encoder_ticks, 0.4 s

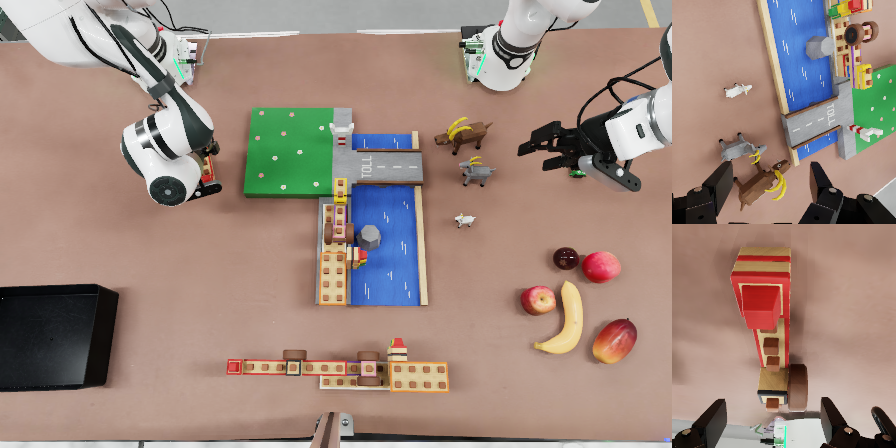R joints -2 22 25 -128 0 104 8, 286 -370 72, -68 -17 -71, 29 -96 -5, 79. L joints -58 -12 54 -119 -17 102 16, 468 417 332, -19 -44 -88, -21 -85 47, 68. Camera 855 34 1047, -33 -1 -94, 0 100 -2
2020,2293,2336,586,2043,3236,2143,79,1391,1908,2659,691,1850,3207,2225,68

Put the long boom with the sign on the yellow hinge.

2037,2292,2318,567,2037,3249,2170,79,1391,1908,2659,691,1850,3207,2225,67
